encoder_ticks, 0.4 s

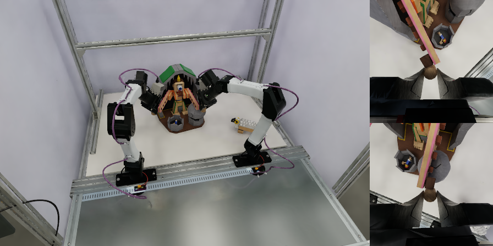R joints 39 81 70 -42 7 15, 278 -97 174, 53 29 -80, 39 -92 -7, 33. L joints -16 81 73 -51 22 31, 302 176 175, 35 -48 -80, -79 -61 2, 32. Camera -687 178 999, 72 -13 -69, -18 -98 0
2490,2969,2839,1570,2123,2214,33,1871,2965,2874,1464,2303,2398,32

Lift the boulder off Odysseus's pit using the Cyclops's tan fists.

2497,2952,2797,1615,2146,2212,0,1867,2942,2831,1508,2294,2398,0
